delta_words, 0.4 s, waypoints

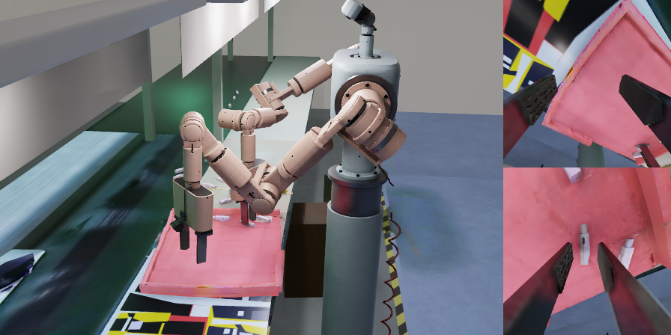R -10 817 1758, 0 100 1, 61 -1 79, 31. L -154 740 1386, -3 100 -1, -55 -1 84, 82. Camera 860, 0 34 94, 100 0 0

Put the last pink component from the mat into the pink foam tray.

R up 19 tipaway 0 open 40 L left 1 up 1 near 2 tipaway 0
